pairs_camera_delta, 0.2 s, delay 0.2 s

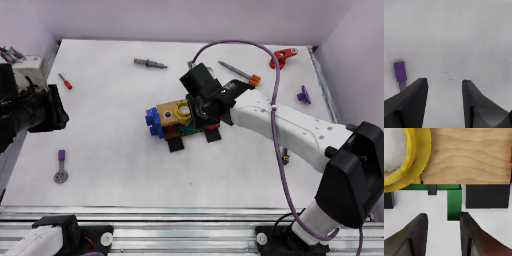R 28 -22 681, -17 -3 99, 96 -24 16, 25. L -339 -30 552, -9 -30 95, 100 -7 7, 28. Camera 704, 3 -46 -89

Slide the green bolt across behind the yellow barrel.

R: position x=-8 y=-3 z=+7 rotation rx=+0.0 ry=+0.2 rz=+0.2 grip=+1 | L: position x=+0 y=+0 z=+0 rotation rx=+0.1 ry=+0.0 rz=+0.0 grip=-1
